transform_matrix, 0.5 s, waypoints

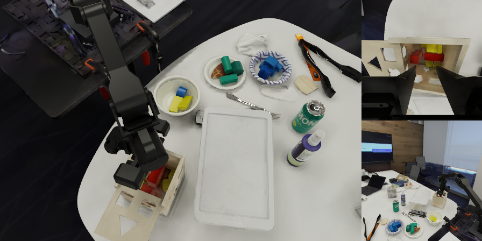R 500 -225 149, 14 -13 -98, -35 92 -17, 43. Camera 724 -342 845, -32 34 -88, 74 67 0
matrix: -0.925 -0.353 0.143 0.500 -0.370 0.920 -0.125 -0.225 -0.088 -0.169 -0.982 0.149; gripper: 0.043

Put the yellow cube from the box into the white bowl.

matrix: -0.931 -0.345 0.117 0.495 -0.359 0.925 -0.128 -0.222 -0.064 -0.161 -0.985 0.149
